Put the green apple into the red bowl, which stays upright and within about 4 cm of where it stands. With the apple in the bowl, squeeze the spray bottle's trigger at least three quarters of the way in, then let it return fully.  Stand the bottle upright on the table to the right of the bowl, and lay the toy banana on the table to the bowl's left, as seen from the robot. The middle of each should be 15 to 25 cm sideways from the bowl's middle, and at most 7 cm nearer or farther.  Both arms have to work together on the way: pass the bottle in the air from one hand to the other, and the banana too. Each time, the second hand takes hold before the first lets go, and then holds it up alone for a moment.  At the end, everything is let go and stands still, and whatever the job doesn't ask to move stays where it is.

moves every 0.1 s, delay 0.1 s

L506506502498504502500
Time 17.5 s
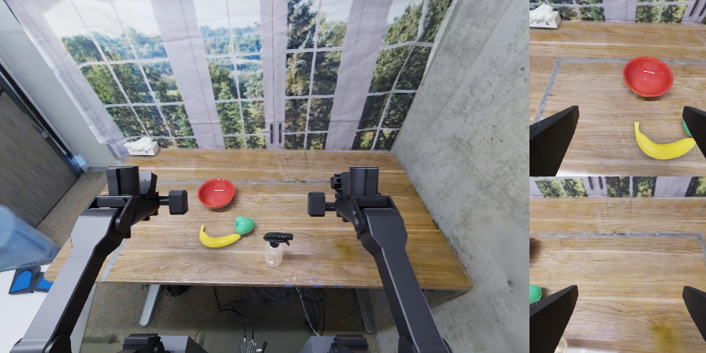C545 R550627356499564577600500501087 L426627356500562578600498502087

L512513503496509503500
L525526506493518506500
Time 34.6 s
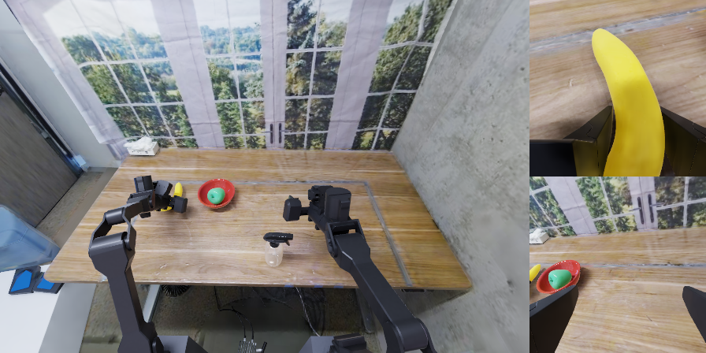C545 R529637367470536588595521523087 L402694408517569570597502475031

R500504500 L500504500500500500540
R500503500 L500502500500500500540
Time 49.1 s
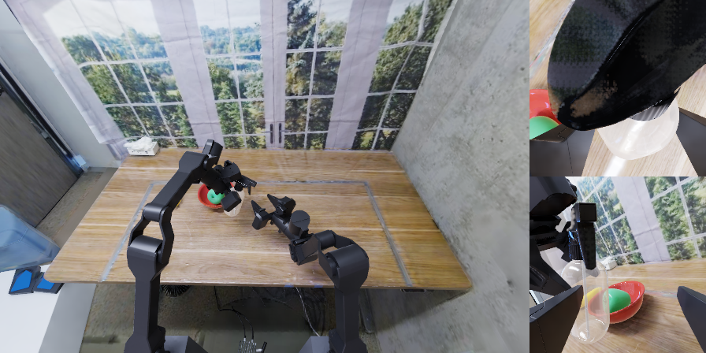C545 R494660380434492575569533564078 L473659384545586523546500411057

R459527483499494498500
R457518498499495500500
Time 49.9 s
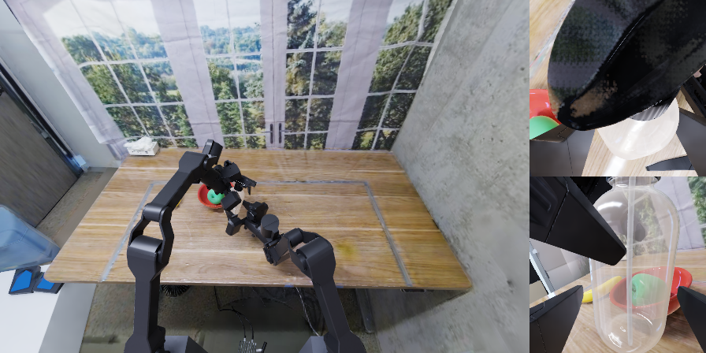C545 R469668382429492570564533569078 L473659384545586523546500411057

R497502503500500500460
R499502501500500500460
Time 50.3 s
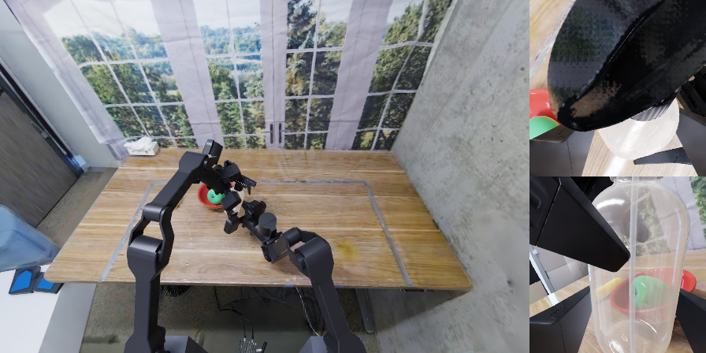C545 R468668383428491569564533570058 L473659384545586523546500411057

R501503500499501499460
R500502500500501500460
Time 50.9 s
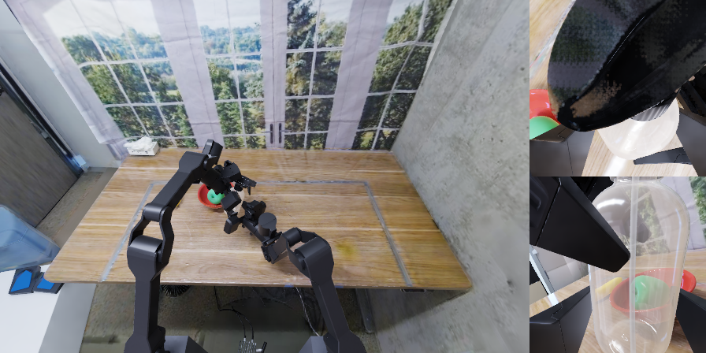C545 R468668383429492569564533570058 L473659384545586523546500411057

R501503500
R501502500
R501503500
R501503500
R501503500
R501503500
R501503500 L500500500500500500519
R501502500 L500500499500500499519
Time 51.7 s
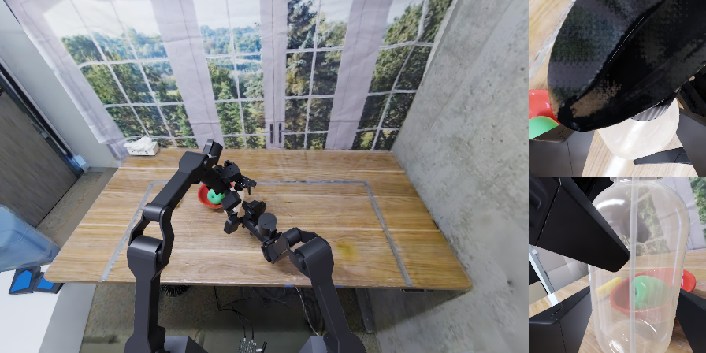C545 R468668383429492570564533570058 L473659384545586523546500411057

L495492498500500499518
L491484496
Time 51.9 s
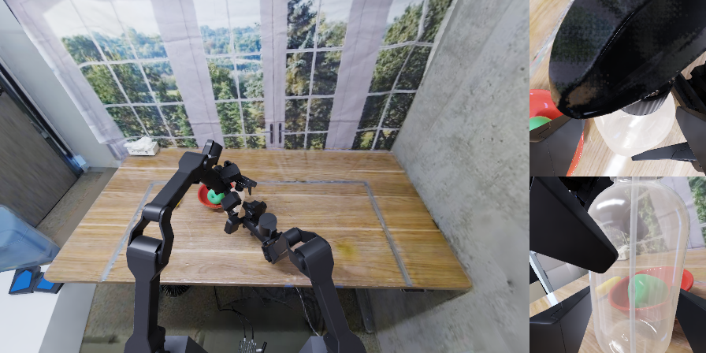C545 R468669384429492570564533569058 L473659384545586522546499411075

L481475490502494501511
L472469484504487501513
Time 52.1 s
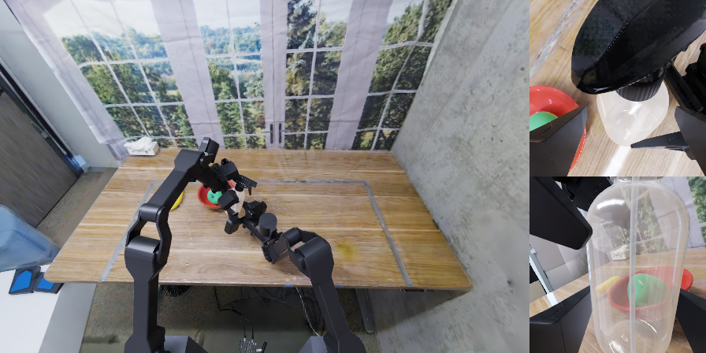C545 R468669383429492570564533569058 L471655382545586523547499412078

R505501506501501498490 L467472482506480499505
R511503512501503496490 L466476482507478498500
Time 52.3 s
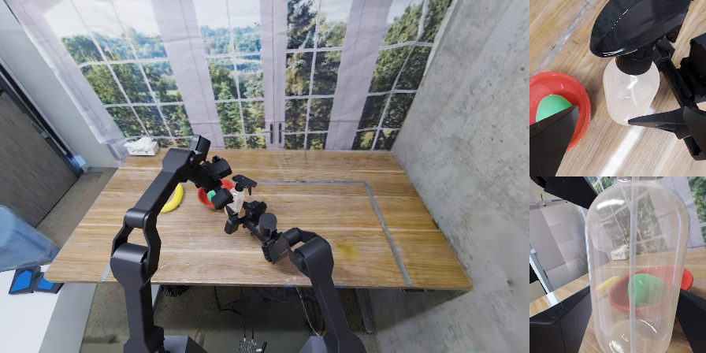C545 R468669384429493570565533569058 L464649379542585531556502417087

R523506525503507492490 L474484486505482498500
R532508534505510490490 L483489490504488499500
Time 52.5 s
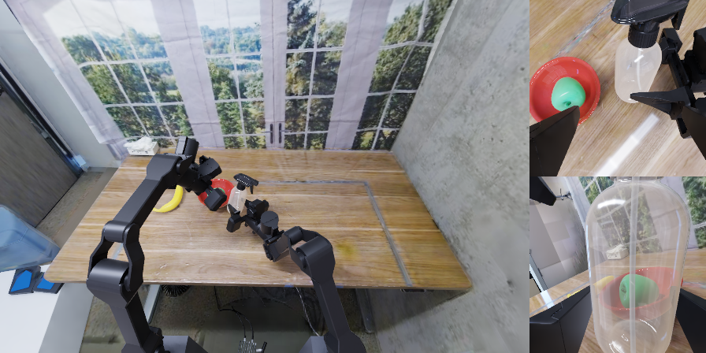C545 R471670387431494572568529567058 L458644376538583541568505426086

R541509542506513487490 L492495496502494500500
R544511546506513485490 L497499499
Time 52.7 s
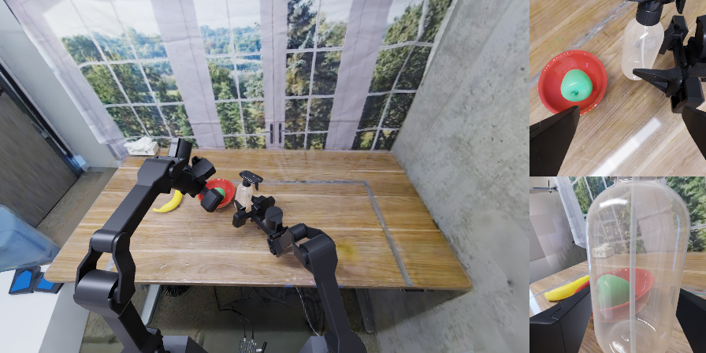C545 R478671394436497577574521563058 L455642374536582545572506431086

R539512542505511486490
R534513536503509488490
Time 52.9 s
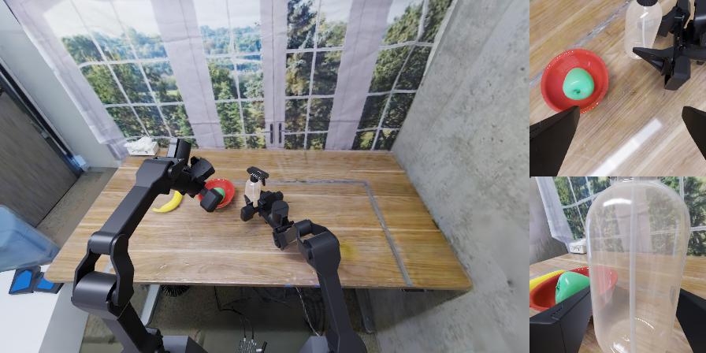C545 R487674403443500582581511557058 L455642374535582545573506432086

R521519522502506492490
R513525513501503496490
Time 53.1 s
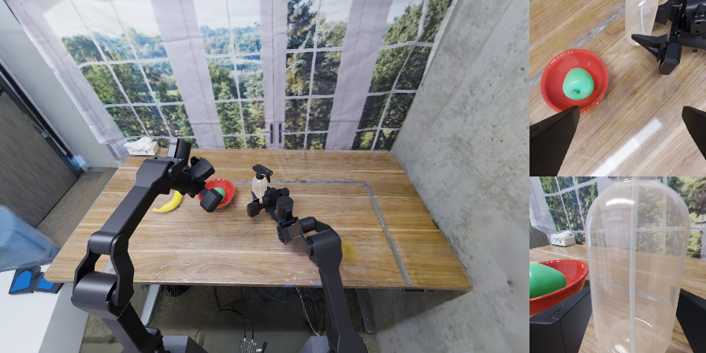C545 R493677409447503585585504553058 L455642374535582545573506432086

R505524505
R501518503
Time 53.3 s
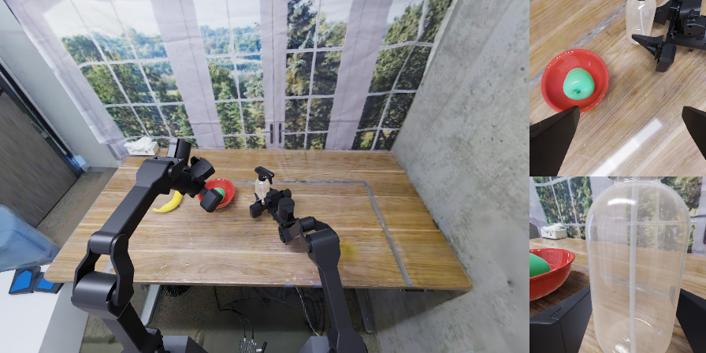C545 R496683411449504586586501551058 L455642374535582546573507432086

R500511501
R500508501
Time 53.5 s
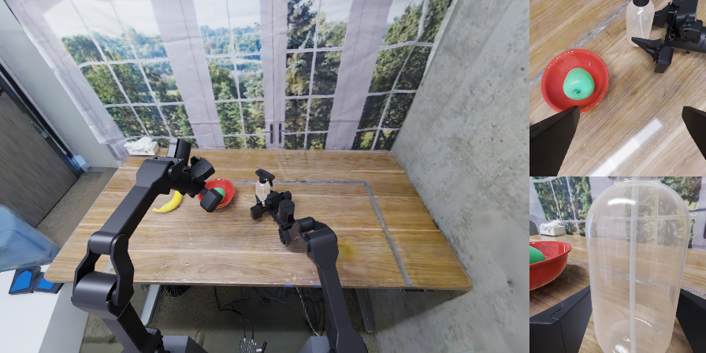C545 R496686411449504586586501551058 L455642374535582546573507432086

R500504500500500500528
R500501500500500500528
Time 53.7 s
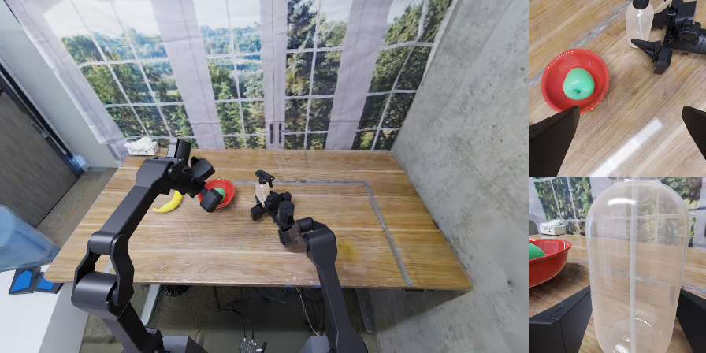C545 R496687411449504586586501551058 L455642374535582546573507432086

R500502500500500500527
R500501500500500500506
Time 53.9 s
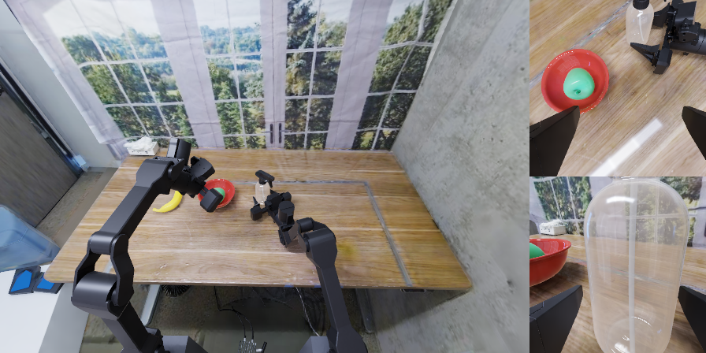C545 R496687411449504586586501551083 L455642374535582546573507432086

hold
hold
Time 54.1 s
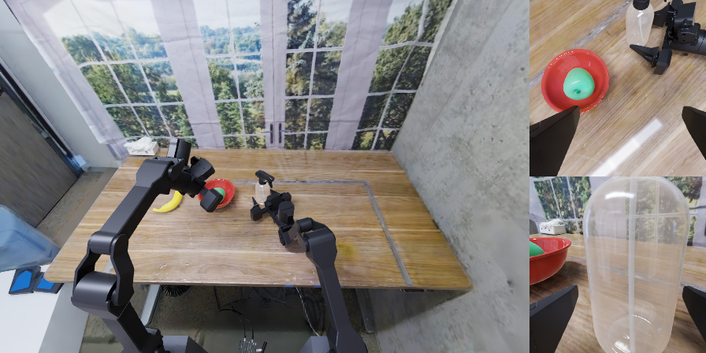C545 R496687411449504586586501551086 L455642374535582546573507432086

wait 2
R505500493
R509500485
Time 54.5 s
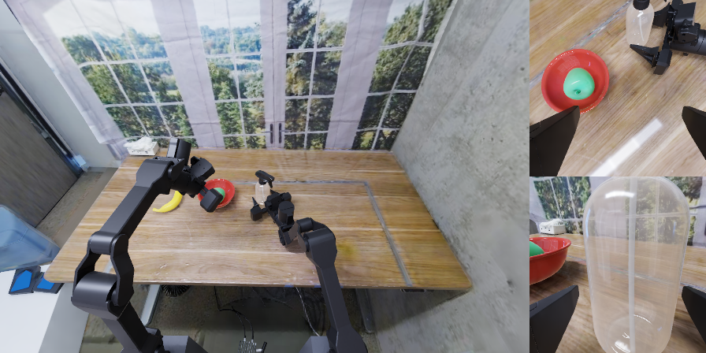C545 R496687411449504586586501551086 L455642374535582546573507432086

R516496473500501500500
R521493465
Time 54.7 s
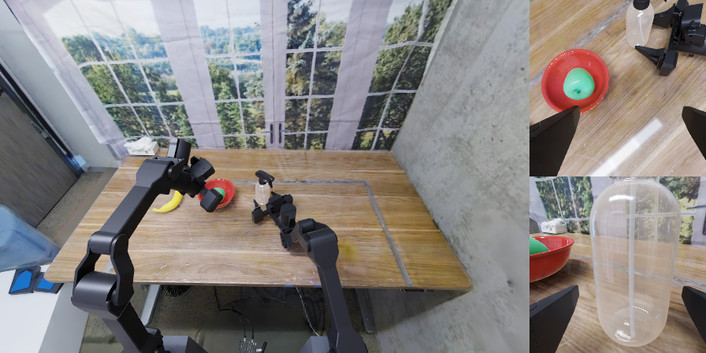C545 R498687407449504586586501551086 L455642374535582546573507432086

R521484466500502500500
R518477471501503500500
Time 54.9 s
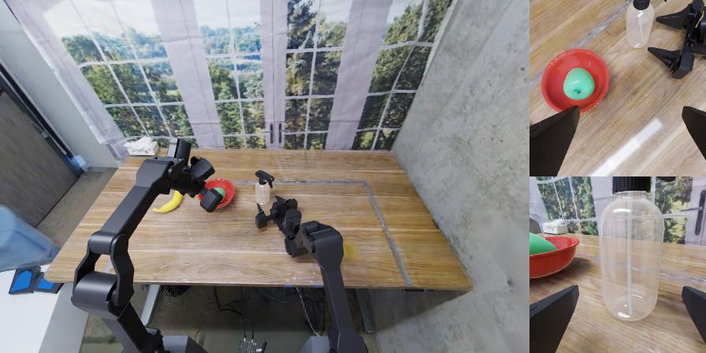C545 R502685400450504586587501550086 L455642374535582546573507432086

R513480480
R509487486500502500500
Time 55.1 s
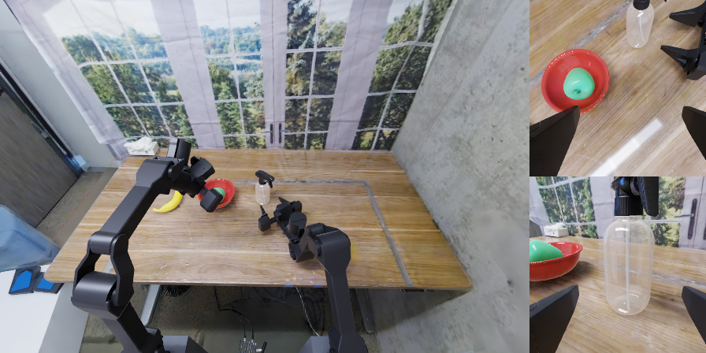C545 R505680395451504587587501549086 L455642374535582546573507432086

R505493494
R502498498
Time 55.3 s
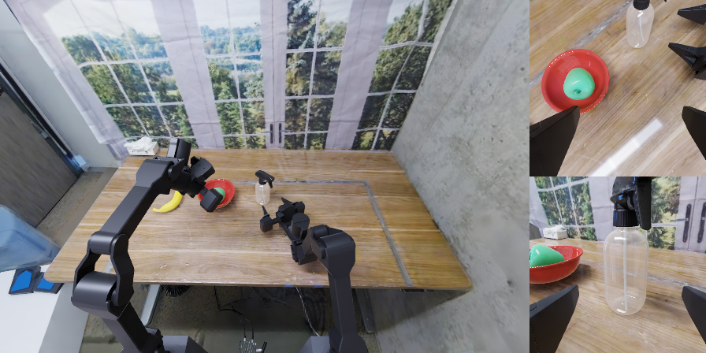C545 R507678392452504588588501548086 L455642374535582546573507432086

hold
hold
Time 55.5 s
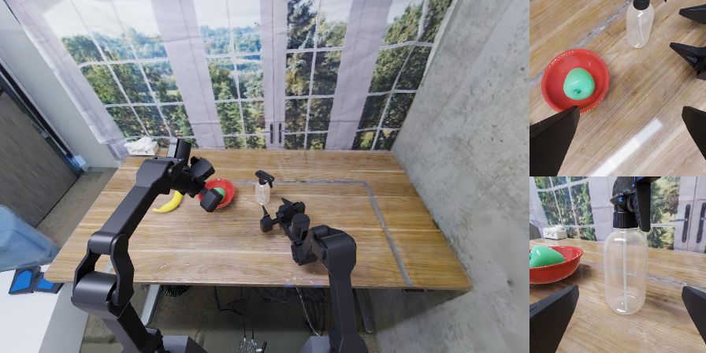C545 R507678392453504588588501547086 L455642374535582546573507432086

hold
hold
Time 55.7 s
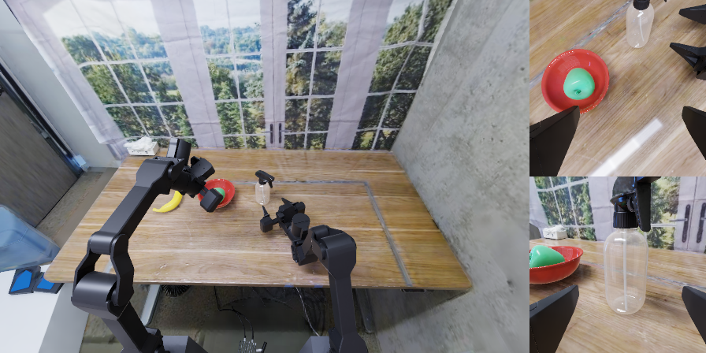C545 R507678392453504588588501547086 L455642374535582546573507432086

hold
hold
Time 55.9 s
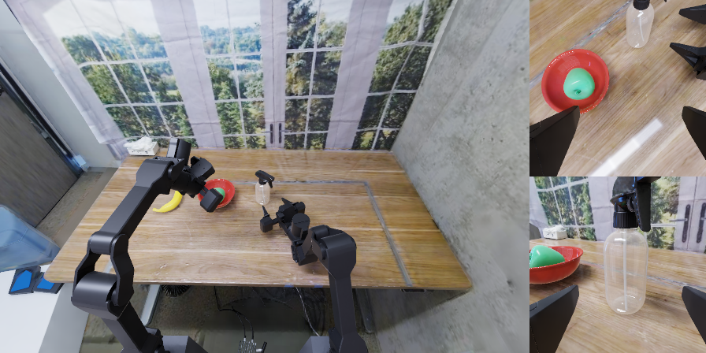C545 R507678392453504588588501547086 L455642374535582546573507432086

hold
hold
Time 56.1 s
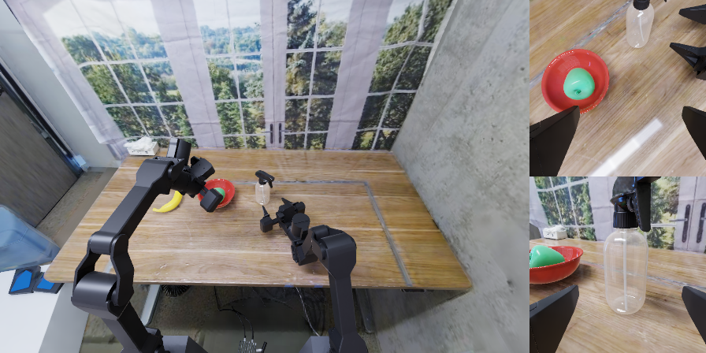C545 R507678392453504588588501547086 L455642374535582546573507432086

hold
hold
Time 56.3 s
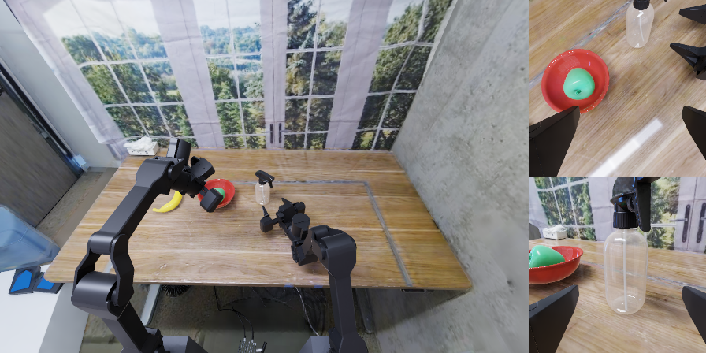C545 R507678392453504588588501547086 L455642374535582546573507432086

hold
hold
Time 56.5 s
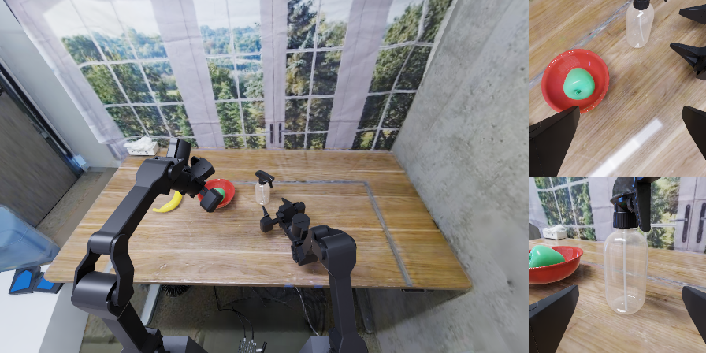C545 R507678392453504588588501547086 L455642374535582546573507432086

done
